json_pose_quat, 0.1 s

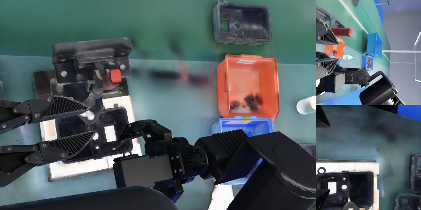R 170 -164 117, -6 34 -94, 99 15 0, 108. L 219 -60 355, 22 -95 -22, -97 -22 1, 28. Camera 147 -3 866, 17 -29 -94, -6 -96 28
{"right": {"position": [0.170, -0.164, 0.117], "rotation": [0.135, -0.642, -0.746, -0.113], "gripper": 0.108}, "left": {"position": [0.219, -0.060, 0.355], "rotation": [0.392, 0.612, -0.484, 0.488], "gripper": 0.028}}

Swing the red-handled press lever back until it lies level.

{"right": {"position": [0.177, -0.159, 0.109], "rotation": [0.134, -0.643, -0.745, -0.116]}, "left": {"position": [0.227, -0.089, 0.357], "rotation": [0.390, 0.609, -0.486, 0.491], "gripper": 0.000}}
